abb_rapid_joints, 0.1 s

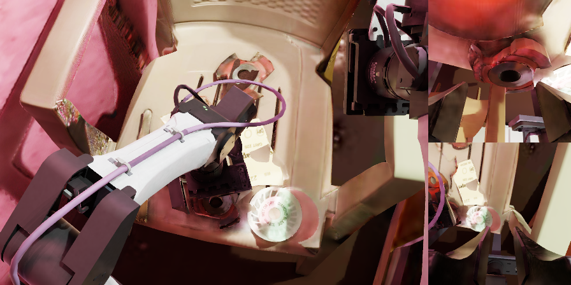R joints -1 81 97 -75 -4 -5, 294 -178 294, 52 5 -85, 9 -100 -1, 30. L joints -32 98 57 -51 0 -49, 200 20 40, -2 0 -100, 29 -96 0, 87. Camera 13 1 801, 37 3 -93, 7 -100 0
T_ROB_R: MoveAbsJ [-1.0,81.2,97.3,-74.9,-3.6,-5.3], vmax, fine, tool0;
T_ROB_R: g_MoveTo 29.6;
T_ROB_L: MoveAbsJ [-32.3,97.6,57.5,-50.6,0.3,-49.2], vmax, fine, tool0;
T_ROB_L: g_MoveTo 86.5;

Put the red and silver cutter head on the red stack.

T_ROB_R: g_MoveTo 29.8;
T_ROB_L: MoveAbsJ [-32.0,99.0,56.0,-47.6,0.2,-49.1], vmax, fine, tool0;
T_ROB_L: g_MoveTo 86.7;
